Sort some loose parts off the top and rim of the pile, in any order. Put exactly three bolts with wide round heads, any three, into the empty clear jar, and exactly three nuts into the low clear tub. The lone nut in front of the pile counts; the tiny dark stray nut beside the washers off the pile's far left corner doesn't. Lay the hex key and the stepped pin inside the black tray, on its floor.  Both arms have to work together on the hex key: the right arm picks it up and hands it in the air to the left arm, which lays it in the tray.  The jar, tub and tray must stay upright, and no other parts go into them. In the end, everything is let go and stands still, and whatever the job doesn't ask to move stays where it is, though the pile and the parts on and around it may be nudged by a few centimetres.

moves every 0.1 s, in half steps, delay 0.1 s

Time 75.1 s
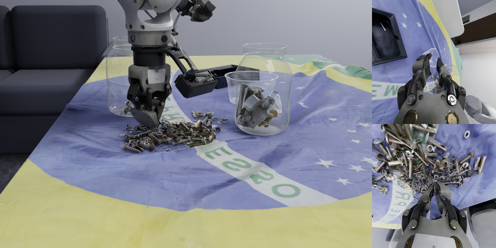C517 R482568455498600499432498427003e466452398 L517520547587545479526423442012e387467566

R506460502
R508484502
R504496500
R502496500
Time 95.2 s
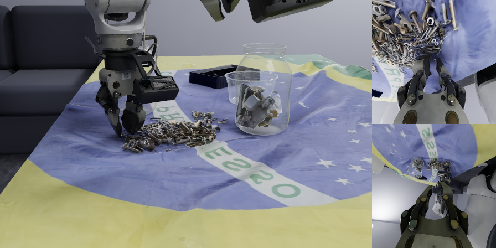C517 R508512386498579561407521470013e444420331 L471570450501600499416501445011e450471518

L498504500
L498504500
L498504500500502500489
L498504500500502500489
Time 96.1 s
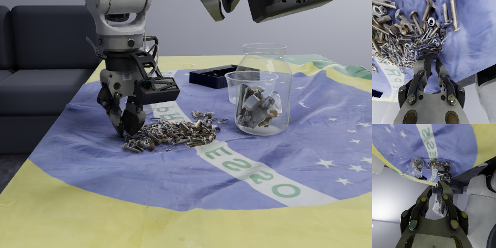C517 R508512386498579561407521470013e444420331 L471570450501600500416500445006e450471518

L498460498
L502446498
L502462496
L504486498
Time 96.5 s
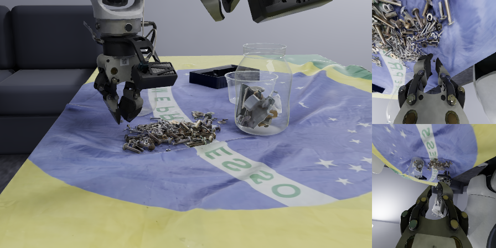C517 R508512386498579561407521470013e444420331 L470563450500600500416500446006e451468520

hold
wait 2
L511486513498498500495
L523474523498496498495
L540470538496484494495
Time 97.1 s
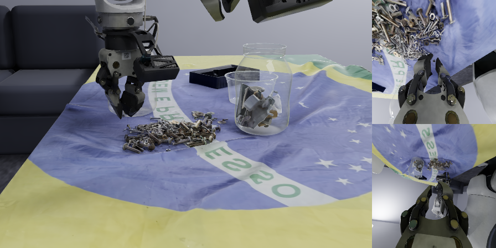C517 R508512386498579561407521470013e444420331 L472560452500600499417500445006e451466522

L546472544494476492495
L540478540496478492495
L540480536494480494495
L546478540494476492495
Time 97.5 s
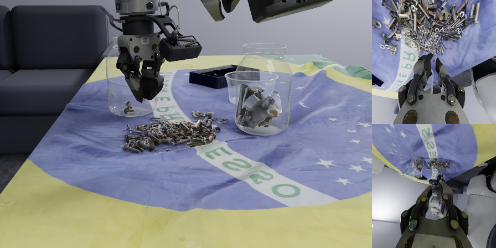C517 R508512386498579561407521470013e444420331 L480555460506600497426502433006e449463530

L546480542496476492495
L542480536494480494495
L548480540494476492495
L546484540494476492495
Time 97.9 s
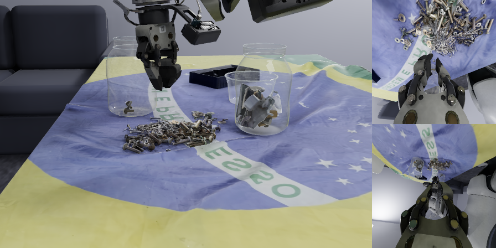C517 R508512386498579561407521470013e444420331 L489551468512599495438503422006e446461536

L546484540494478492495
L550484544494476492495
L546486540496478494495
L546488540496476494495
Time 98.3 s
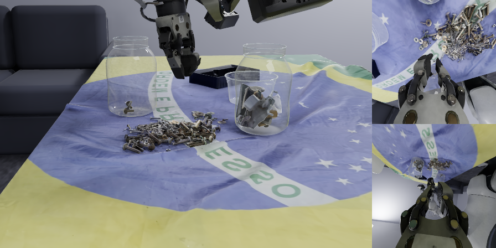C517 R508512386498579561407521470013e444420331 L499548476519598493452503413006e444460541

L552488543494474492495e483512513
L546490542494478492495e483514513
L544494540494478494495
L550494542494474492495
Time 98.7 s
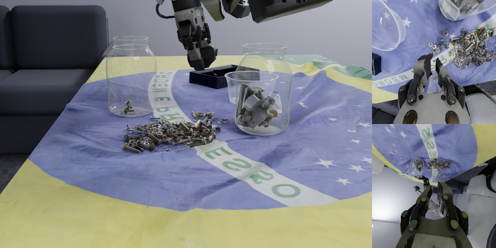C517 R508512386498579561407521470013e444420331 L509545484525597493467502406006e441462543

L546494540496476492495
L546498540496478494495
L552498543494476494495
L546500538494478494495
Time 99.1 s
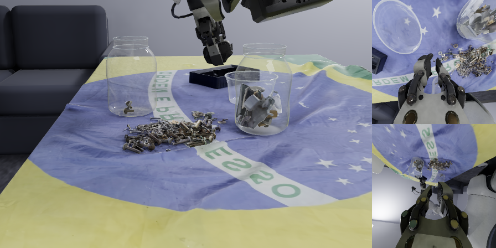C517 R508512386498579561407521470013e444420331 L520544493531595495483500401006e441463544

L546506536494476492495
L550512540494474492495
L542514536496478494495
L540524534494478494495e501530480
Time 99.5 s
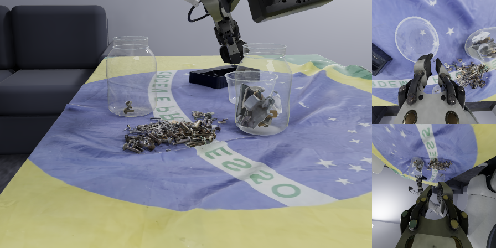C517 R508512386498579561407521470013e444420331 L529545501537593497499497400006e441464543

L544534534494476494495e501536472
L535536532494478496495
L527540521494480494495
L521544517496480494495
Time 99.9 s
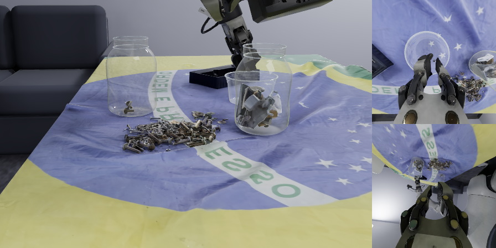C517 R508512386498579561407521470013e444420331 L539550509543590501516493402006e442470537

L513544513496482496495
L512534509496486498495
L506522504498492500495
L506518500
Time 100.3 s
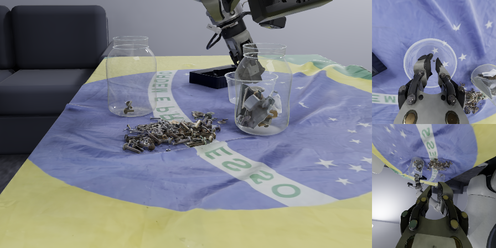C517 R508512386498579561407521470013e444420331 L542557511545589503526490404006e442474532

L506518500498498498495
L504520502
L502518500
L504514498500496500495
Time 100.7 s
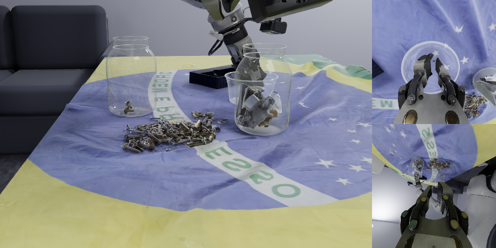C517 R508512386498579561407521470013e444420331 L543561512546589504528489405006e443476530

L504514498
L502514498
L502514500
L502508500498498500514
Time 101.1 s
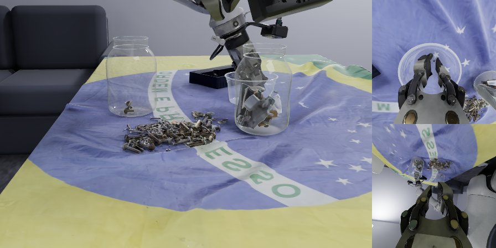C517 R508512386498579561407521470013e444420331 L544563512546589504529489405006e444476526

L500504500498498500506
hold
hold
hold
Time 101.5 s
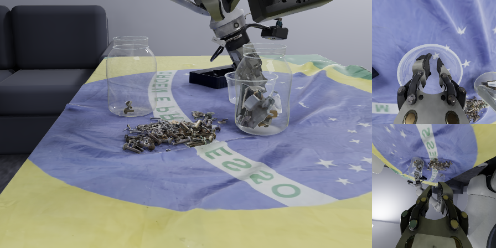C517 R508512386498579561407521470013e444420331 L544564512546589504530489405012e444477526

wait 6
L492480496502504500500
L484460491502508500500
L479448487506522502500
L475444483508534504500
